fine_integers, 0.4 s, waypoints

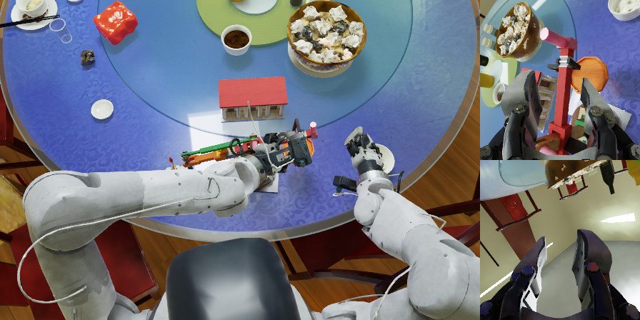R 484 -328 222, 94 1 -34, 14 90 40, 29. L 437 -139 271, 62 -66 -43, -76 -35 -55, 45. Camera 58 -22 1139, 36 1 -93, 1 -100 -1
48399,-32811,22237,4161,18856,3020,2915,43723,-13890,27104,19120,-17336,16338,4490

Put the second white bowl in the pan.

47086,-36148,15914,142,21771,2029,3048,43729,-13911,27110,19129,-17325,16333,4556
